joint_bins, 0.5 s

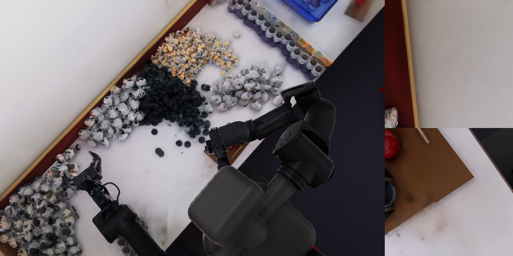R joints -8 -50 66 -115 61 8 71, 205 -165 17, 0 -1 -100, 55 83 0, 27. L joints 1 11 -4 -91 8 13 -5, 567 238 168, 96 -13 -24, -15 -99 -3, 107. Camera 175 7 1433, 11 -12 -99, -74 -67 0

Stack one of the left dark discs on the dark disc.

128 126 125 122 124 130 131 102 128 128 128 128 128 128 128 255
